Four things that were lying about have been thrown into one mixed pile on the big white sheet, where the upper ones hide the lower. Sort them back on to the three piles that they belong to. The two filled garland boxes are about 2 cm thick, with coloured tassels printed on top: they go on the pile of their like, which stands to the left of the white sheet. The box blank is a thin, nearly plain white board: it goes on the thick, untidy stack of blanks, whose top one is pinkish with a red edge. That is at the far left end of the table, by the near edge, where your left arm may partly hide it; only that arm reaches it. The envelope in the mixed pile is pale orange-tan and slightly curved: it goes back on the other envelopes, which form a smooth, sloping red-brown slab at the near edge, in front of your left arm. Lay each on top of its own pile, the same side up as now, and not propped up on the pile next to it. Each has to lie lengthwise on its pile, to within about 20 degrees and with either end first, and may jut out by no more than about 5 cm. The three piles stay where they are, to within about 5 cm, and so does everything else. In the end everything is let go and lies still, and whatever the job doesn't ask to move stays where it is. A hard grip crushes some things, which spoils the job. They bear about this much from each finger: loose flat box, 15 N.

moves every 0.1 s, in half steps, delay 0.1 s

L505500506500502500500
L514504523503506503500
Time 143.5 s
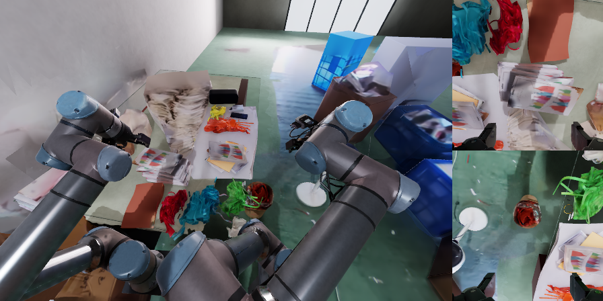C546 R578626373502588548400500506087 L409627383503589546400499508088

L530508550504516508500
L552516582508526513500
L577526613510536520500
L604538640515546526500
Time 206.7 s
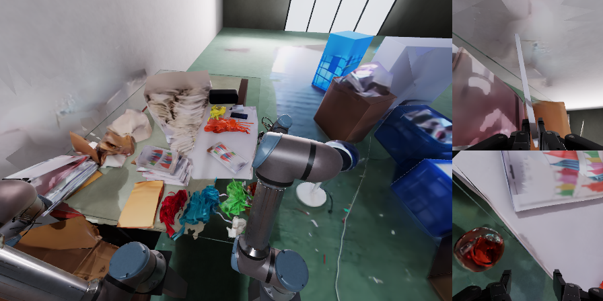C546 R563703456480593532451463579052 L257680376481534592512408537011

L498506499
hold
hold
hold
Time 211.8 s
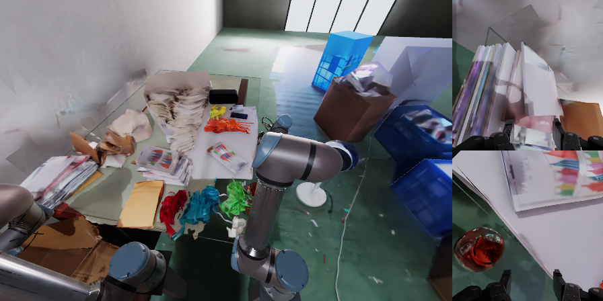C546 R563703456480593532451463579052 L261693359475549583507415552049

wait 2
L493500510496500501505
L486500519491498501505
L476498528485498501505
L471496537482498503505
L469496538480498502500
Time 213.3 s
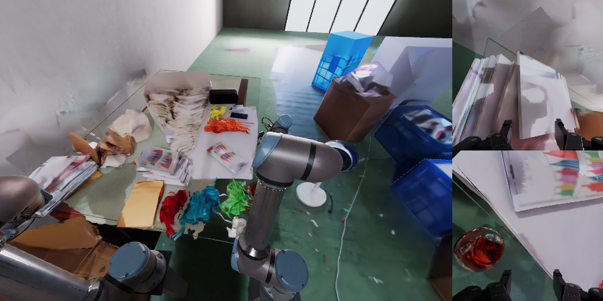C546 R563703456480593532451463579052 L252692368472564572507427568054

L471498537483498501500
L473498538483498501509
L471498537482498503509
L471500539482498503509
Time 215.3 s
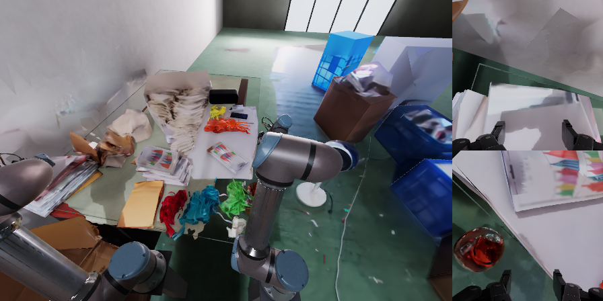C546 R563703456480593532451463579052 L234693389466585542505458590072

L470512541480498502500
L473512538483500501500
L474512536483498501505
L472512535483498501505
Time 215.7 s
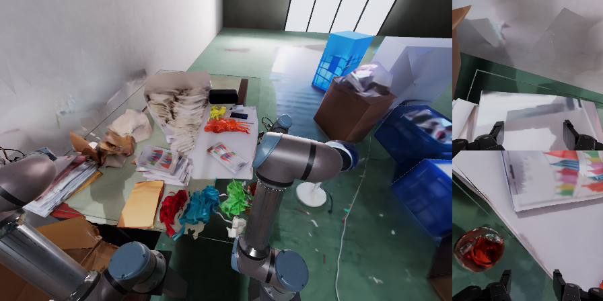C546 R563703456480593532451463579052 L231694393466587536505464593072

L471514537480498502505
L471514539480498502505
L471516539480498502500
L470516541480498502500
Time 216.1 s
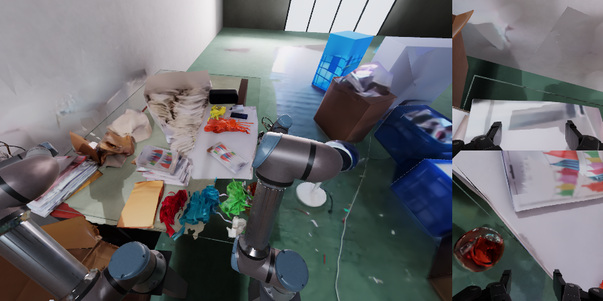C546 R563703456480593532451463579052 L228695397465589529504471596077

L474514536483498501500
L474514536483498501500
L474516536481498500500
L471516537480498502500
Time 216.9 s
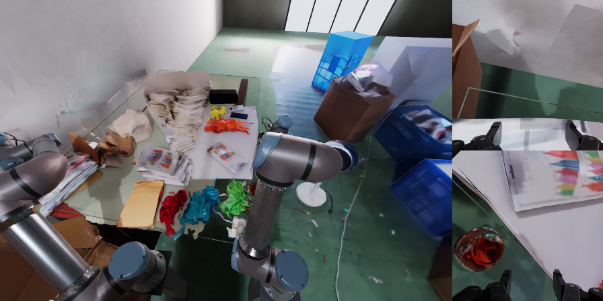C546 R563703456480593532451463579052 L221698405463592514503486599077

L481514527487498502500
L483514526487498500509
L484514524489500501509
L484514524489500501509
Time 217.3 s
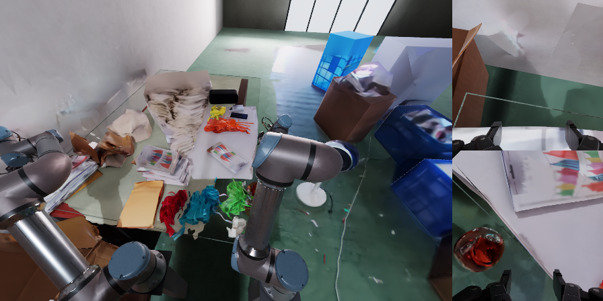C546 R563703456480593532451463579052 L218699408462592508502492600077

L484512524489500501509
L486512523489500501500
L487512521489498501500
L490512520491498501500
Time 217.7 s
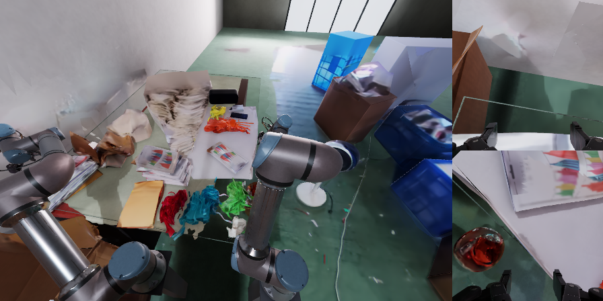C546 R563703456480593532451463579052 L216700411462592504502497600086

L490510518491498501500
L491510516494500500500
L491510514494500500500
L493510515
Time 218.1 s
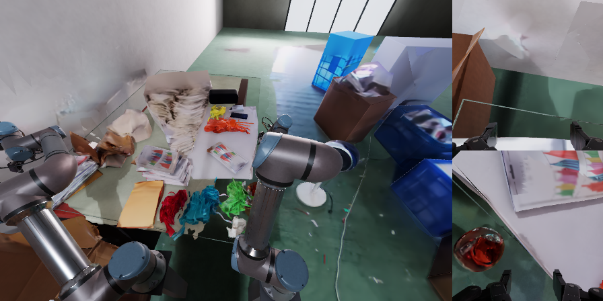C546 R563703456480593532451463579052 L214701412462592500501500600086

L494510513494500500500
L494508513
L494508511
L494508511
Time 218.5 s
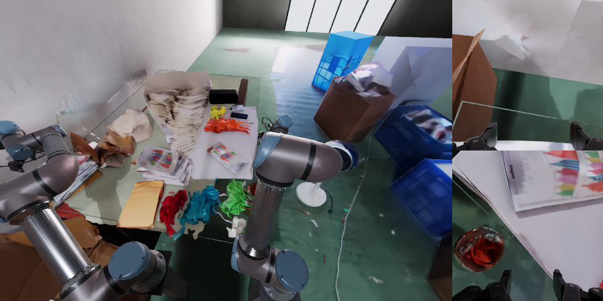C546 R563703456480593532451463579052 L213701413462592499501502600086

L497508510496500501500
L497508510
L497508510
L497508510496500501500
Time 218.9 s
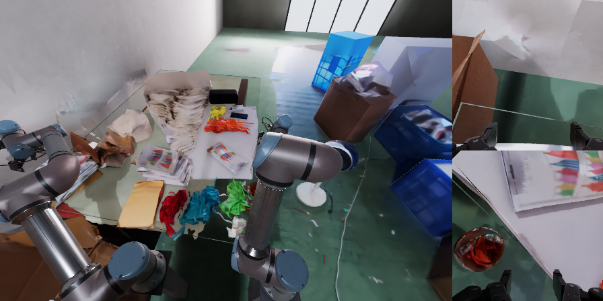C546 R563703456480593532451463579052 L213702414461592497501504600086

L497508510
L497508510
L497508510496498501500
L497508510
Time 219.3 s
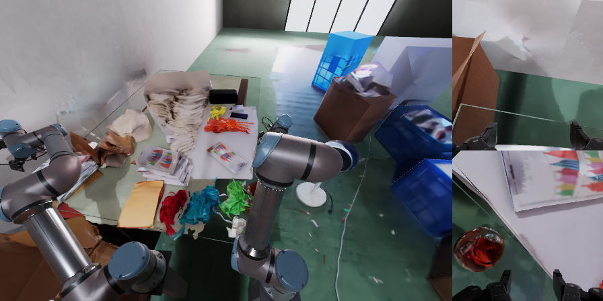C546 R563703456480593532451463579052 L212702415461592496501505600086

L497506510
L498506508
L500506506
L501506504
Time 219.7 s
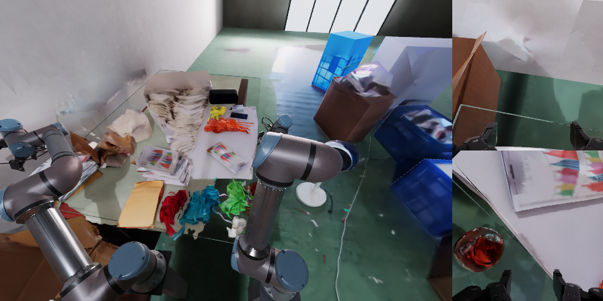C546 R563703456480593532451463579052 L212702416461592495500506600086

L501506504
L501506504
L501504503
hold
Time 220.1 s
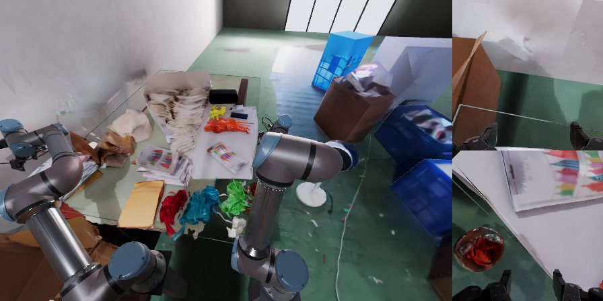C546 R563703456480593532451463579052 L212703416461592494500506600086

hold
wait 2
L500512500
L498522499
L498532499
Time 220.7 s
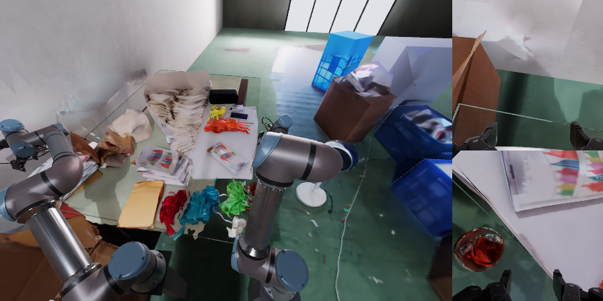C546 R563703456480593532451463579052 L212704416461592494500506600086

L498540499
L498548499
L498550499
L498546499
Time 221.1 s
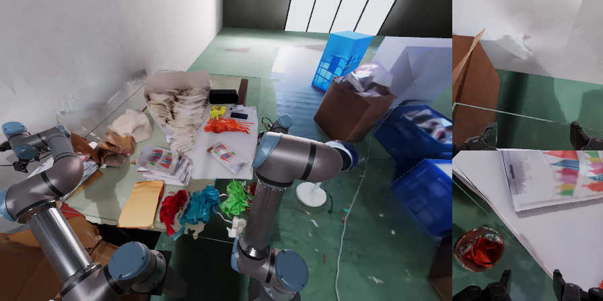C546 R563703456480593532451463579052 L212708416461592494500506600086

L511534499499506497500
L523522501499512496500
L535512503498516493500
L542498505501520492500
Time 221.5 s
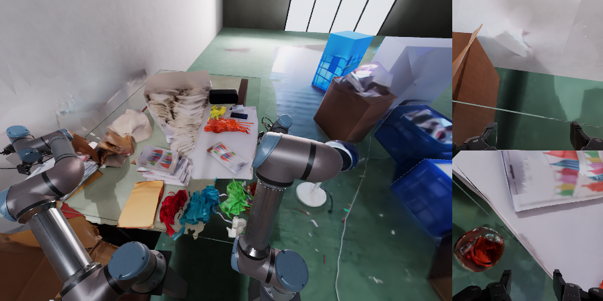C546 R563703456480593532451463579052 L213713416462592494502507600086

L546490506501520492500
L536492505500516494500
L536490505500518494500
L538490506499520491500
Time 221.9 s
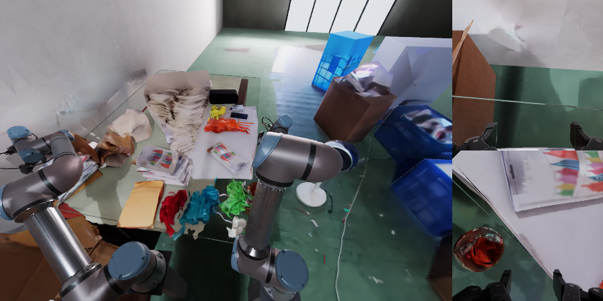C546 R563703456480593532451463579052 L218713417465593497510507599086

L538490506499522491500
L542490507499524489500
L544490506499526489500
L544490506499526491500
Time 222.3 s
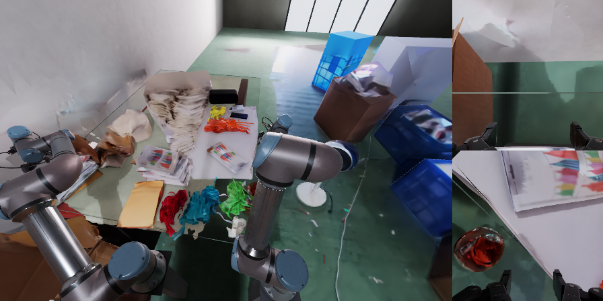C546 R563703456480593532451463579052 L222713417468595499519507598086

L542490505499520491500
L541490505499514491500
L523484505498508493500
L508480507499504496500
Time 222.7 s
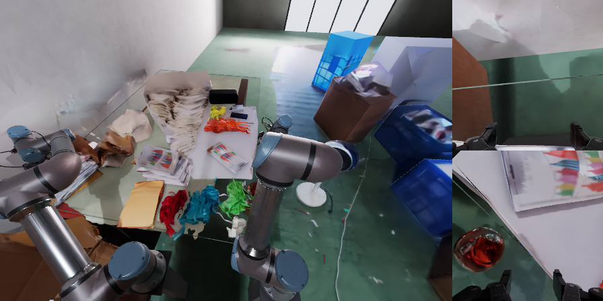C546 R563703456480593532451463579052 L227713418472596501527507596086

L500468506499502497464
L494458505501500498464
L497456503500500500464
L497454501
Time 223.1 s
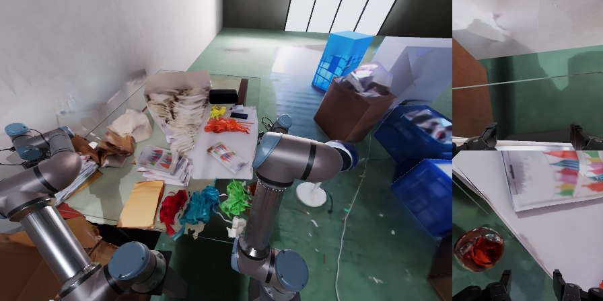C546 R563703456480593532451463579052 L228709418473596501529507596079

L498452499500500500477
L498444499500500500492
L498446499
L498458499
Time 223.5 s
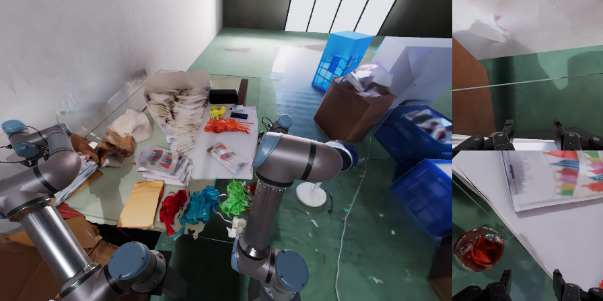C546 R563703456480593532451463579052 L228705419474596501529507596049

L498470499
L498480499
L498486499
L498488499
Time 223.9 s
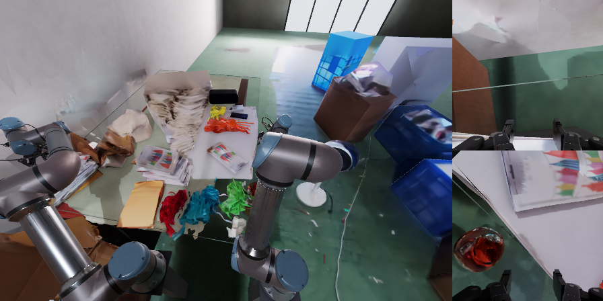C546 R563703456480593532451463579052 L228702419474597501529507596049

L498490499
L498492499
L498496499
hold
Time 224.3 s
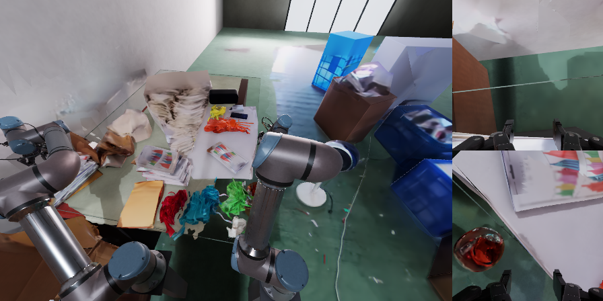C546 R563703456480593532451463579052 L228700419474596501529507596049

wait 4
L509498505
L527480519502502501500
L561454540506504502500
L603420564510506501500
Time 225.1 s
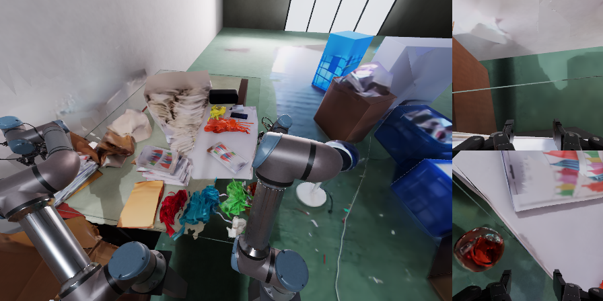C546 R563703456480593532451463579052 L229699419473596501529507596049

L650388583514510502500
L695362594518512502500
L663388575516510501500
L695376573518510502500
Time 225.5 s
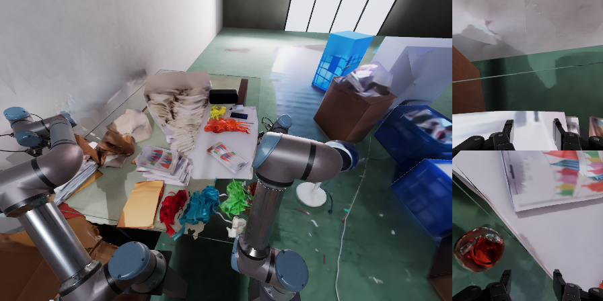C546 R563703456480593532451463579052 L244688428473596507532502595049

L729366565521512500500
L690392550516510501500
L729382539519512500500
L762378522522514497500
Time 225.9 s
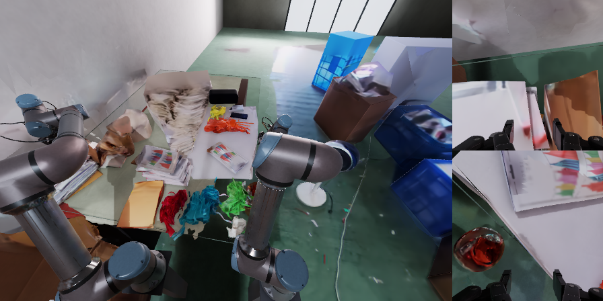C546 R563703456480593532451463579052 L268673436473595516536495593049

L714404514518512497500
L747402495522514497500
L767408472523516495500
L717430472518514495500
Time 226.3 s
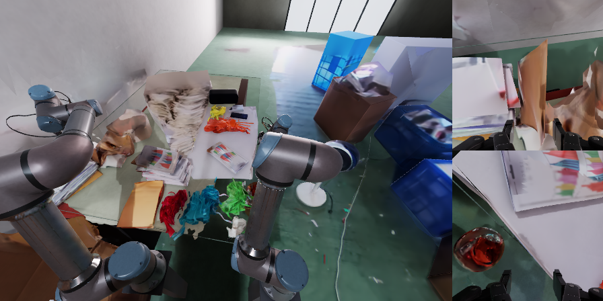C546 R563703456480593532451463579052 L295660438475594525541487590049

L738434452521516492500
L746446432522516490500
L695462440517514493500
L705470423519514492500
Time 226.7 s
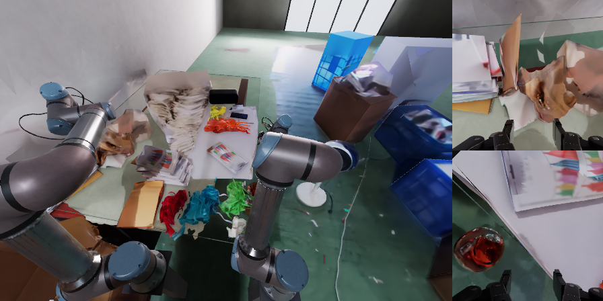C546 R563703456480593532451463579052 L324651433479592535546478586049

L701482411518516491500
L703494397520516490500
L692504391518516489500
L669512397516514488500
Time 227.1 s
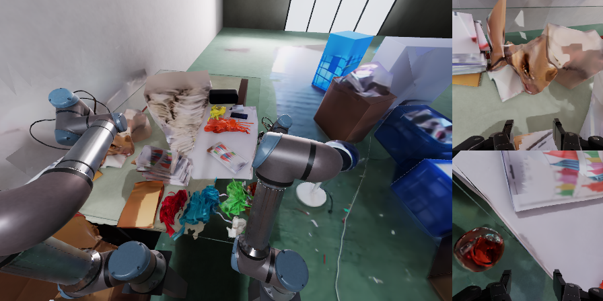C546 R563703456480593532451463579052 L348648423485589543550470581049

L635516411514512490500
L599516433509510492500
L563512455506506495500
L538510474
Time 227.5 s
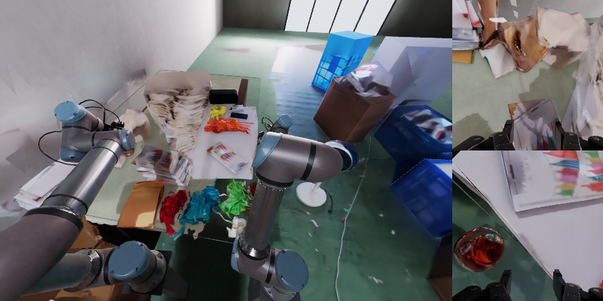C546 R563703456480593532451463579052 L365649412491587549553463576049

L519506487
L510504495
L505504497
L503502499
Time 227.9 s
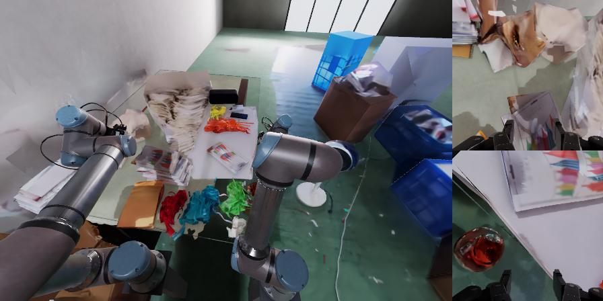C546 R563703456480593532451463579052 L369649409492586550553462575049

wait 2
L506504508
L521512528503502497500
L548526555504504495500
L581544589507508492500
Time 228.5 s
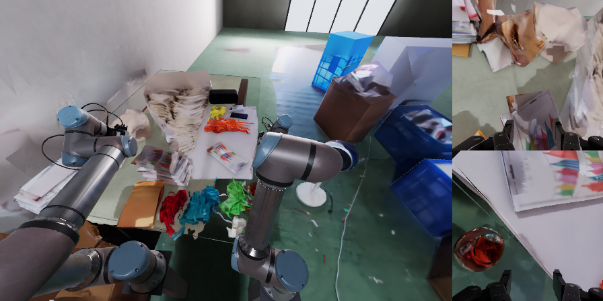C546 R563703456480593532451463579052 L370650410492586550554461575049

L619562620510512488500
L662582644513516485500
L704602657514518481500
L671584624511514485500
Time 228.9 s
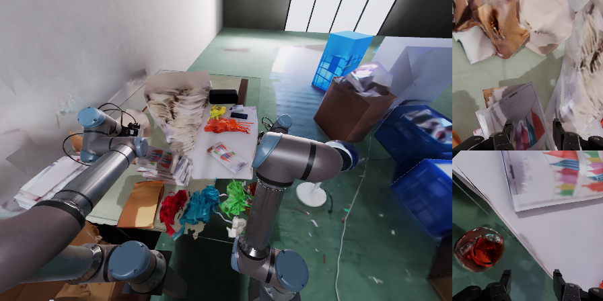C546 R563703456480593532451463579052 L382657423498584554555456571049

L701598619510516482500
L734612610511518478500
L693592585508516482500
L731610578509518480500
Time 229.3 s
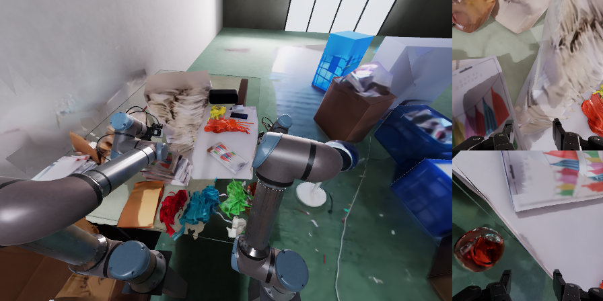C546 R563703456480593532451463579052 L406668439508581558556448565049

L763624563508520475500
L716602546506516481500
L749618529505520477500
L682588514504514482500
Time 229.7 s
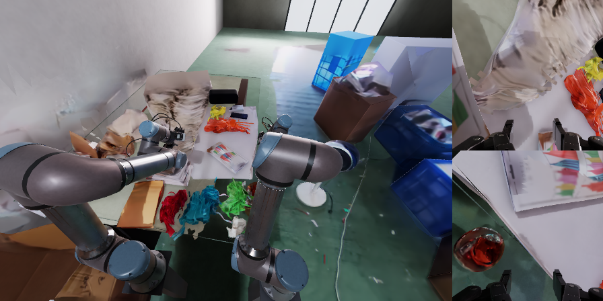C546 R563703456480593532451463579052 L435681447520578559556441559049

L717606498505518478500
L743620476503520476500
L699598475502516480500
L718610454501518477500
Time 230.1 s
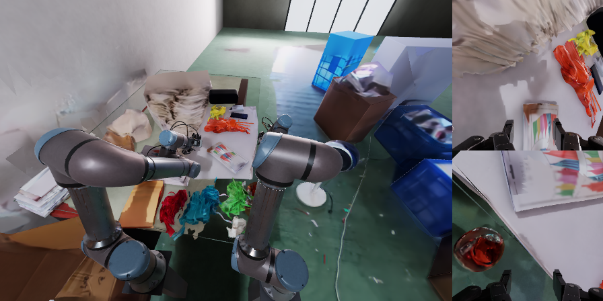C546 R563703456480593532451463579052 L460693448531575559554435553049

L720612436499520477500
L673590444500516481500
L676594430498516480500
L664590420498516480500
